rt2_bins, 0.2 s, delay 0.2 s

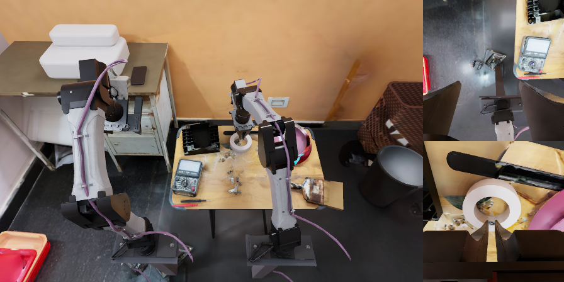R 432 -113 58, 17 5 -98, 20 -98 -2, 9. L 273 269 312, 48 -1 -88, -3 -100 -1, 87. Camera -178 -24 905, 57 4 -82, 2 -100 -3

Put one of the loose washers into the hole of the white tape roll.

0 128 128 127 128 127 128 255 128 128 128 128 128 128 0
